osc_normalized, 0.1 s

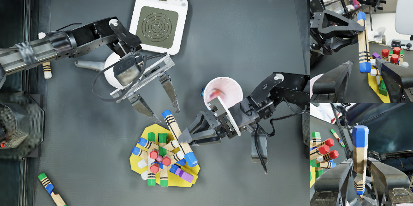R -30 -34 239, -52 84 -13, 32 33 89, 22. L 27 5 213, -83 -54 -13, -52 84 -14, 37. Camera 7 -5 863, 7 6 -100, 0 -100 -6

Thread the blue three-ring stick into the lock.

[0.000, 0.000, 0.000, 0.000, 0.000, 0.000, 1.00, 0.003, 0.000, 0.002, 0.000, 0.000, 0.000, -0.22]
